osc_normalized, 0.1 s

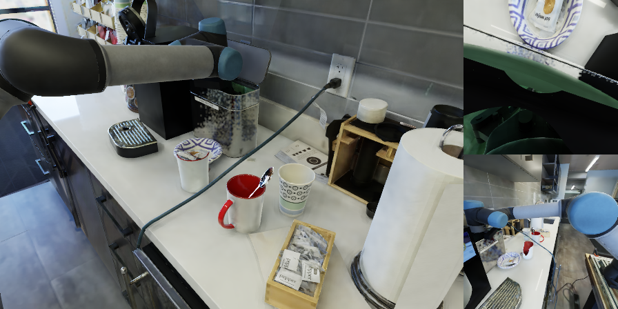R 859 181 96, 16 0 -99, -35 94 -6, 31. Camera 227 -560 545, 56 63 -53, 75 -66 1

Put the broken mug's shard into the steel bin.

[0.001, -0.004, -0.002, 0.001, 0.004, -0.001, 0.88]
